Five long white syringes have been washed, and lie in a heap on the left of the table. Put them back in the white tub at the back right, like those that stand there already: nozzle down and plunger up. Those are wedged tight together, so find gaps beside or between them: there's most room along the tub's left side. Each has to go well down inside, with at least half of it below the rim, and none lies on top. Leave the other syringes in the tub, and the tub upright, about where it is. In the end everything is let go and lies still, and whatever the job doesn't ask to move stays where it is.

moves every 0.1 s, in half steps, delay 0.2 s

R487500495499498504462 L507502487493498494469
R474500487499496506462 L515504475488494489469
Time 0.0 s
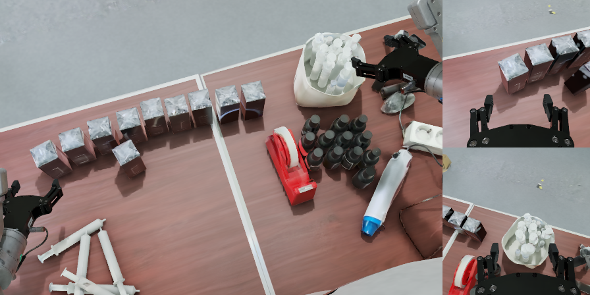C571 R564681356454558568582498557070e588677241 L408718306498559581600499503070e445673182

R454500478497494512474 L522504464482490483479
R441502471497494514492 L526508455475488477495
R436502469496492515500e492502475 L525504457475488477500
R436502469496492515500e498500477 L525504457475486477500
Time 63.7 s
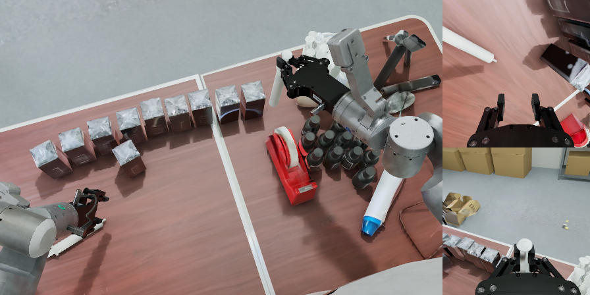C571 R525679352441529575579504561010e614667241 L436726295515595528525469592038e412654199

R532500519506506493490 L475524483484464498500
R535504517506508493490e500500492 L475524483484464500500
R533504517506508493490e498502491 L475524483484466500500
R529504516506506493490 L474522487485466500500
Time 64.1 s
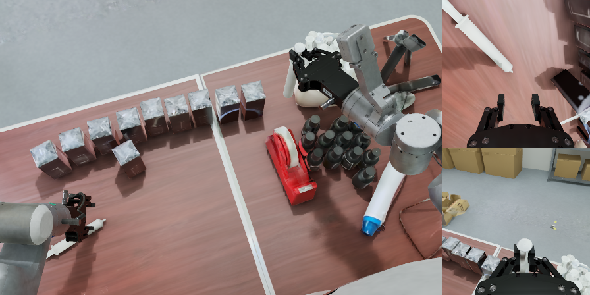C571 R531678356446529579582498557010e615666241 L431731291510598519499481598038e416658201

R530502518506506493490 L472522487485464502500e521518516
R534504519506508493490 L474522487484464504500e521518516
R532504519506508493490 L480524489487464503500
R520504511503504495490 L489514493493480502500
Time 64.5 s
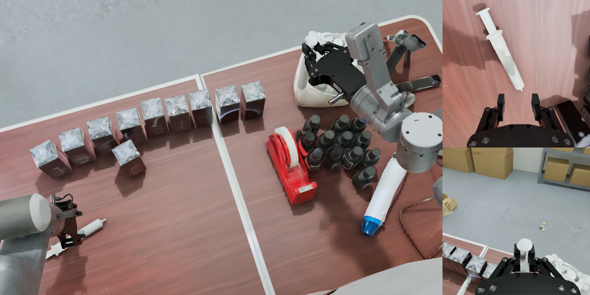C571 R536678359450528582584493554010e615666240 L425735288504599510477491597038e418660203

R516502508503504497490 L491512494493484502500
R516502508 L488514491493480502500
R516504508501504496490 L485514492493480504500
R513502505 L491512494493486502500
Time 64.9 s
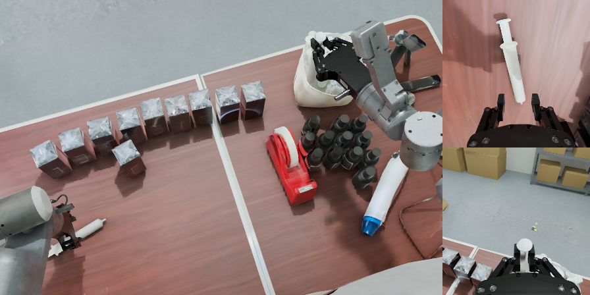C571 R540678361453527584585489551010e616666240 L421739286501600504458497591038e419661206

R509502504 L495508497496490501500
R507500504502500499490 L495508497498492501500
R505502503 L495510495498492501500
R507504504 L495510495498492501500
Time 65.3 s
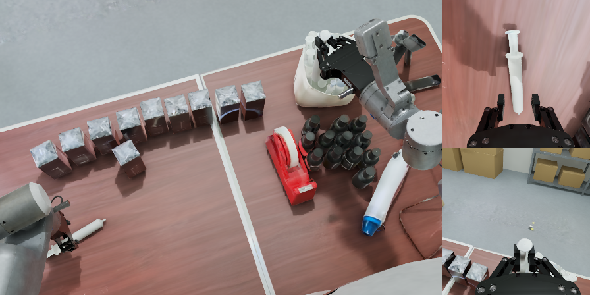C571 R541678362454527585586488550010e616666240 L419741285499600500450499587038e419661207

R508502502500502498490 L495508497498492501500
R506502501 L496506499
hold
hold
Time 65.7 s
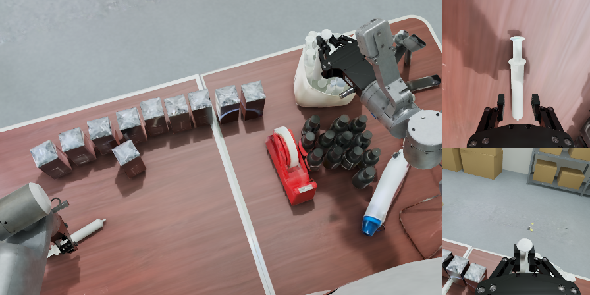C571 R542679362455527585586488550010e617665240 L418742284498600499446500584038e420662208

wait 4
R503512503 L500510498
R507524506 L500522498
R505544503 L503526497
R506554501 L505524495
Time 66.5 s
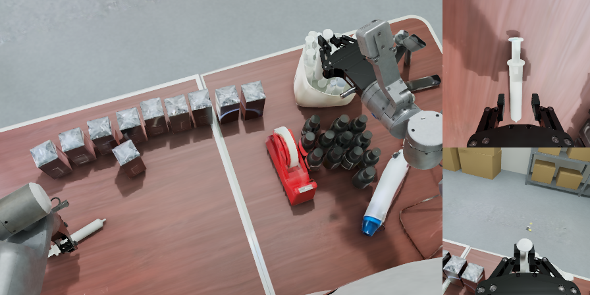C571 R543681363455526585586487549010e616666240 L418744285498600499446499584038e420662208

R506562501 L503522497
R506562501 L503520495
R504564501 L503518495
R503562503 L503520497
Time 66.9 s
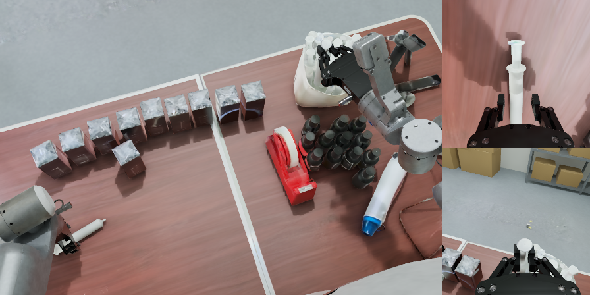C571 R545692364455526585586487549010e615666239 L418748285498600499446499584038e422663209

R503556505 L503520497
R502548507e477514500 L503516497
R501530504e482510499 L503510497
R496518509497502497490 L503506497498500500472
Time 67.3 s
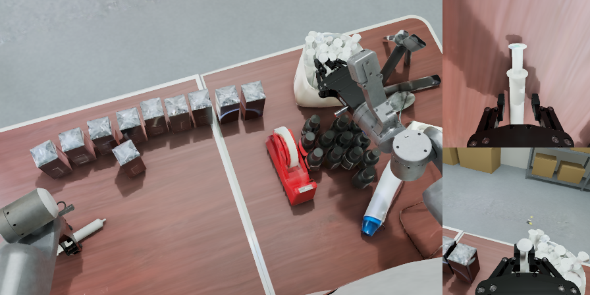C571 R546704364455527585586487550010e613668240 L418751284498600499446499584038e423664209

R490514514495502495490 L503504497498500500472
R491506512 L502502499500500500482e509508498
R493506511493500496490 L500500500500500500493e509508498
R491510510489500493490 L505502497499500498493
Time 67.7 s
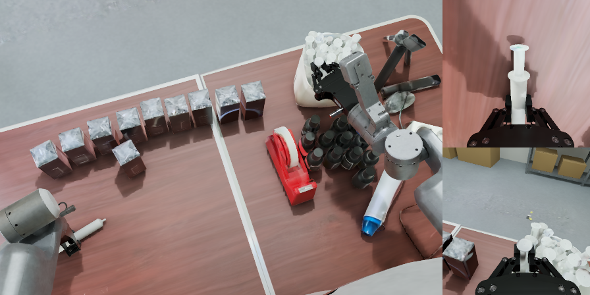C571 R545708365456530585586486549010e610669241 L418752284497600499446500584018e424664209

R489504512493500494490 L500500498500500500493
R491500510497500497490
R492502508497502497490
R494504509495502497490
